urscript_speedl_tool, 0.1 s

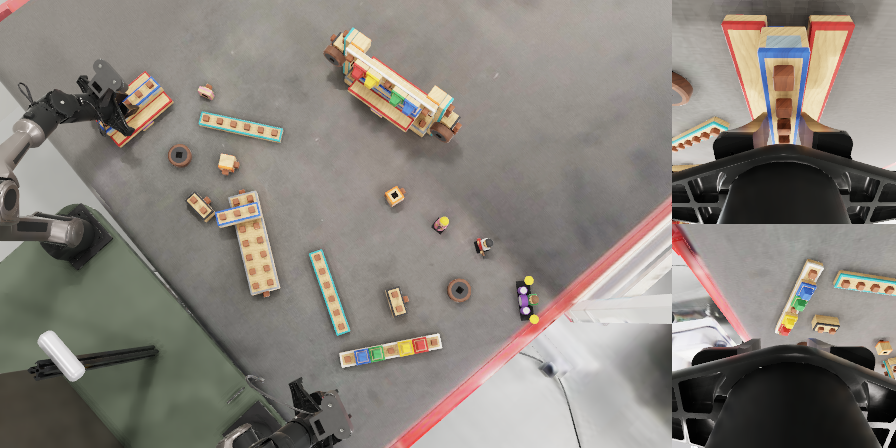R 3 1285 -162, 49 83 28, -48 -1 88, 44. L -461 1431 472, 39 86 34, -67 1 74, 31. Camera 1498, 0 99 14, 100 0 0

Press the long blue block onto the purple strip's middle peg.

speedl(in_tool([0.000, 0.000, 0.000, 0.00, 0.00, 0.00]), a=5) # right
rq_move(123) # right
speedl(in_tool([-0.015, 0.009, -0.001, 0.00, 0.00, 0.00]), a=5) # left
rq_move(203) # left
